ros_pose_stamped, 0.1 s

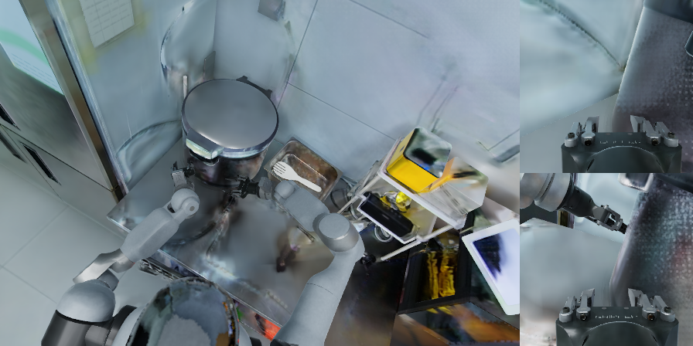R 617 50 105, 16 85 -51, 98 -6 21, 50. L 667 257 109, 83 34 -44, 47 -86 21, 48. Camera -5 -5 1189, 56 -6 -83, 20 -96 21
right_pose: {position: {x: 0.6167, y: 0.0500, z: 0.1048}, orientation: {x: -0.598, y: -0.630, z: -0.417, w: 0.268}}
right_gripper: {position: 0.0498}
left_pose: {position: {x: 0.6672, y: 0.2575, z: 0.1093}, orientation: {x: -0.806, y: -0.264, z: -0.528, w: 0.040}}
left_gripper: {position: 0.0482}

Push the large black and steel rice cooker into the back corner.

right_pose: {position: {x: 0.6188, y: 0.0490, z: 0.1075}, orientation: {x: -0.599, y: -0.630, z: -0.417, w: 0.267}}
right_gripper: {position: 0.0510}
left_pose: {position: {x: 0.6682, y: 0.2537, z: 0.1103}, orientation: {x: -0.806, y: -0.264, z: -0.528, w: 0.039}}
left_gripper: {position: 0.0506}
